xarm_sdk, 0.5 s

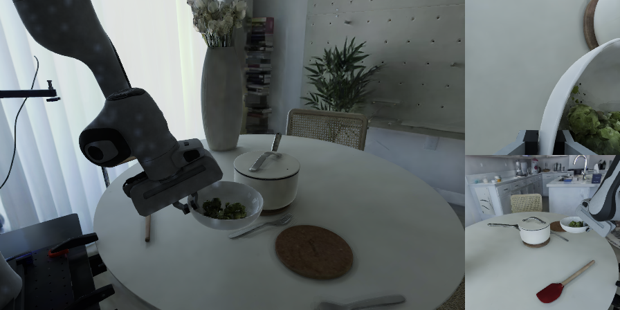R 415 -85 127, 34 -13 -93, 88 -30 37, 9. Camera 189 -600 484, 51 77 -38, 83 -56 -1
arm.set_servo_cartesian([415.0, -85.3, 127.5, 158.5, 0.5, 70.7])
arm.set_gripper_position(95)

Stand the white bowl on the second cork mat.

arm.set_servo_cartesian([482.2, -122.5, 138.4, 157.5, 0.1, 58.6])
arm.set_gripper_position(0)
